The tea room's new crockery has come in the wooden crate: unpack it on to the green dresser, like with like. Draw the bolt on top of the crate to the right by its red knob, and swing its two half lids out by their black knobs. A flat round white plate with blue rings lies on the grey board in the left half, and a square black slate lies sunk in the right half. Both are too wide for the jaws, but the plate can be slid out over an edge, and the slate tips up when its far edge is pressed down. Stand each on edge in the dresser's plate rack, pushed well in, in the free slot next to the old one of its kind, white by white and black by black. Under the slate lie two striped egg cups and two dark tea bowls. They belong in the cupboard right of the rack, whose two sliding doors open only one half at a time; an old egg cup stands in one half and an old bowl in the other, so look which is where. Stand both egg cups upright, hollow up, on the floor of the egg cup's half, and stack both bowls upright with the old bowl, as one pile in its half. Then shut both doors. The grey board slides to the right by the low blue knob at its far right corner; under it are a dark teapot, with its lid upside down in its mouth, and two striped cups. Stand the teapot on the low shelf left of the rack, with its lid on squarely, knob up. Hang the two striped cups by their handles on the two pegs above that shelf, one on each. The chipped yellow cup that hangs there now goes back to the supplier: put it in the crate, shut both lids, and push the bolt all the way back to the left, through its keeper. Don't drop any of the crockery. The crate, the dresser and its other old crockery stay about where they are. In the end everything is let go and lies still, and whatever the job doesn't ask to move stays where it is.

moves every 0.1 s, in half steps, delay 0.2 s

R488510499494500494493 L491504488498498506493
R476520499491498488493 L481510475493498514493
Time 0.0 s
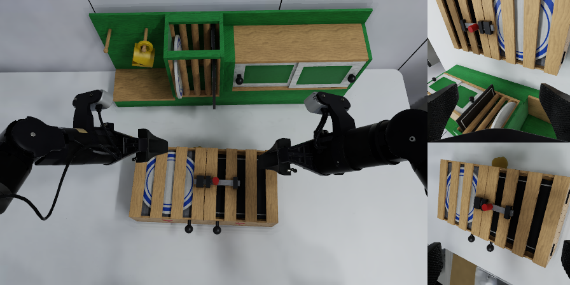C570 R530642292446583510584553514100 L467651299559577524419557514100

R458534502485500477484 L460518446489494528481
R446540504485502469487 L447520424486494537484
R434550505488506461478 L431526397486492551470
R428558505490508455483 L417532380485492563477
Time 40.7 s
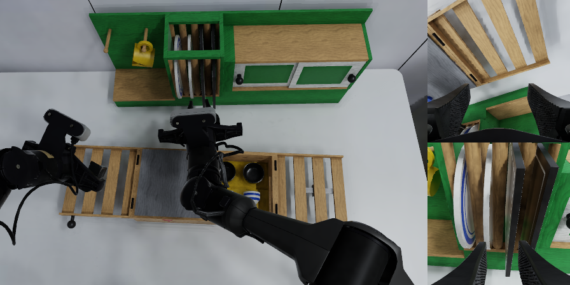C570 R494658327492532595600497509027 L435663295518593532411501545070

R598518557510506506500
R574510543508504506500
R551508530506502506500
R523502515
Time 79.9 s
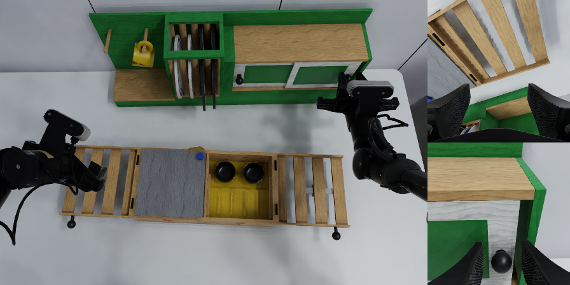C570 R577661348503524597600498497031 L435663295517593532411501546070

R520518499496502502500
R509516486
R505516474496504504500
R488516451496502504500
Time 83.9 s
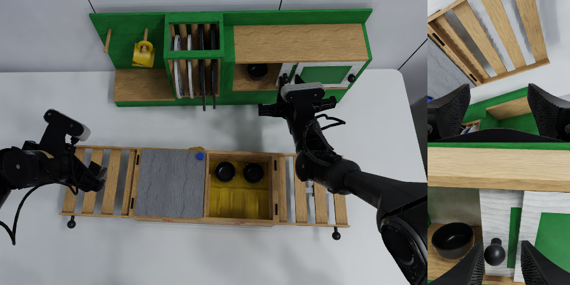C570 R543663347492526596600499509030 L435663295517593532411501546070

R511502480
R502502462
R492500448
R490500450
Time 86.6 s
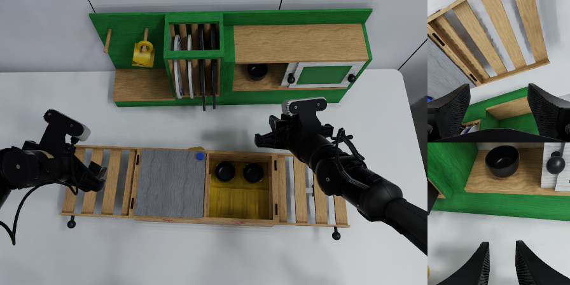C570 R532667321470572563595521522019 L435663295517593532411501546070

R462526404418480452494
R468540404419482442500
R482566423438488447500
R495584444456492456500
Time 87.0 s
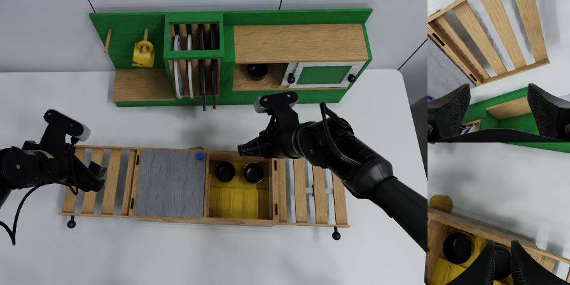C570 R523669307482596522595512528011 L435663295517593532411501546070

R503578472477498473500
R506562490489500483500
R508534500496502492500
R506518504
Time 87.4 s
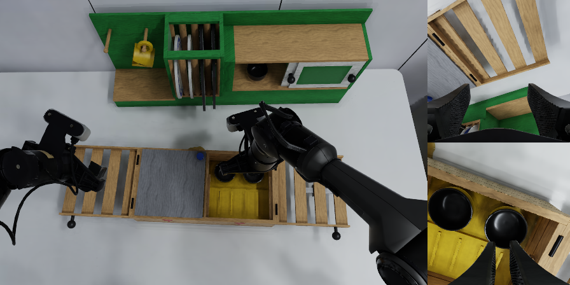C570 R521681300498600503595501531011 L435663295517593532411501546070

R506510500
R508510498
R508510498
R508512498
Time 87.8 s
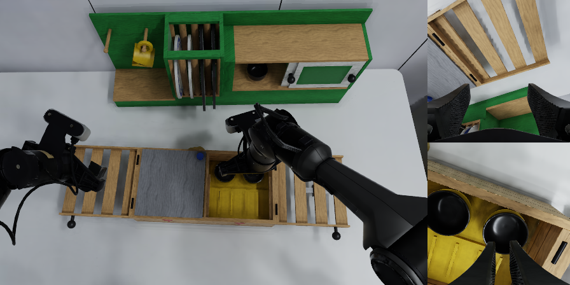C570 R521682300498600504595500531011 L435663295517593532411501546070

R506510498
R504506498
R504502498
hold
hold
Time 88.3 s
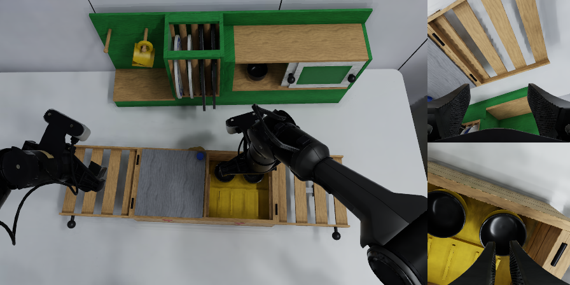C570 R522683300500600503595499530011 L435663295517593532411501546070

R500514500
R500526500
R500546500
R500562500
R500554502
R500542504
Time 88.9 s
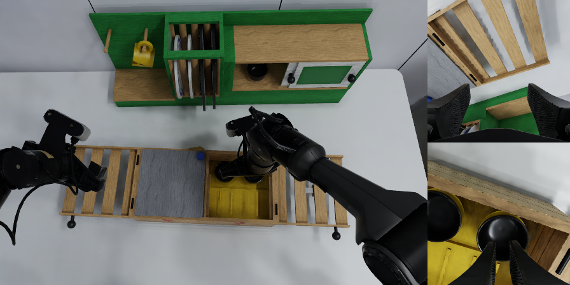C570 R522689300501600502595499530011 L435663295517593532411501546070

R500522504
R500510504
R500504502502500502525
R500502502502500502525
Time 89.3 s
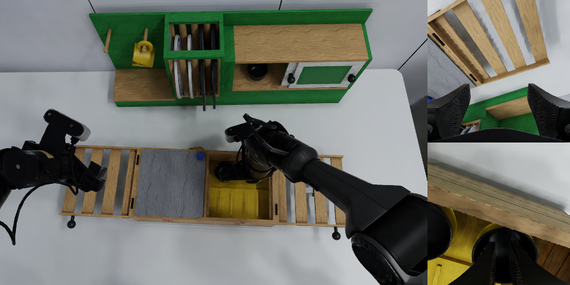C570 R522694300501600502595499531011 L435663295517593532411501546070

R500502502502500502513
R500506500500500502509
R498506500500500502508
R498504500500500500508
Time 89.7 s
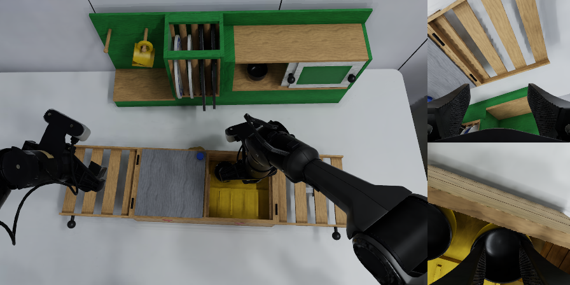C570 R522693300500600503595499531028 L435663295517593532411501546070

R498494500500500500508
R498482500500500500508
R500464498500500500508
R500446498500500500508
R494434502500502502507
R486426503500502502506
R460442506502500502506
R438460503502500502506
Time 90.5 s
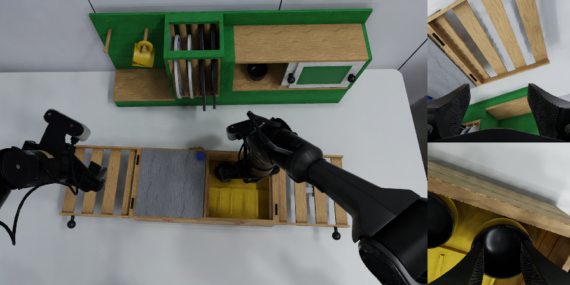C570 R523688300501600503595498530030 L435663295517593532411501546070

R424476503502500504506
R422488502500502502506
R436490501498502500506
R448488500498502500506
